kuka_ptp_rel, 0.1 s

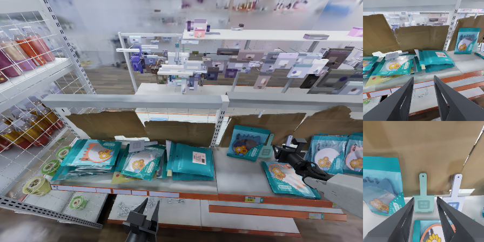R joints 16 -83 21 112 -80 13 -27, 538 -471 153, 93 -6 -37, -7 -100 -2, 49. L joints -47 61 -26 -147 25 -1 -46, 269 164 198, 94 -22 -27, -23 -97 0, 43. Torso joints -137. Base. Camera 155 59 724, 71 0 -70, 0 -100 0

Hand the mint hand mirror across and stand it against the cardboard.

R: PTP_REL {A1 1.49, A2 -2.95, A3 0.30, A4 1.11, A5 -1.58, A6 2.80, A7 -0.45}
R: GRIP(50.0)
L: GRIP(44.7)
